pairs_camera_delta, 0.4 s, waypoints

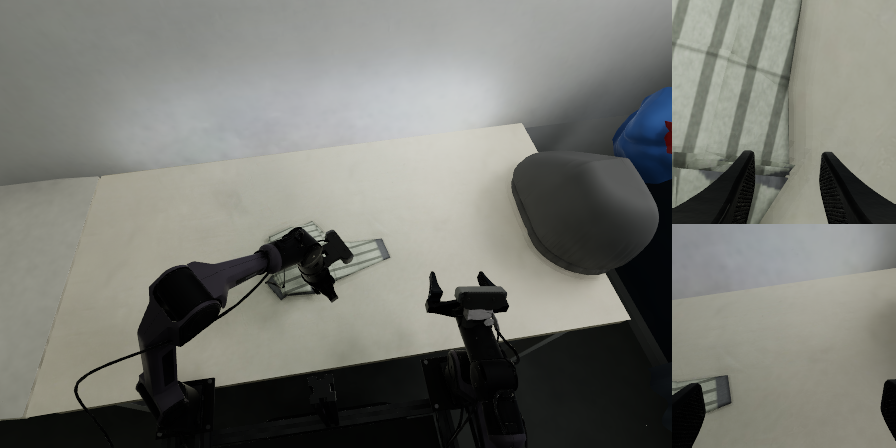R 261 117 821, -4 -67 74, 100 1 6, 100. L -38 144 964, 14 44 89, 56 71 -44, 38. Camera 968, -2 -51 -86

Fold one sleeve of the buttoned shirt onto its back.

L: position x=+5 y=+18 z=+38 rotation rx=-0.4 ry=-0.9 rz=-0.6 grip=-11
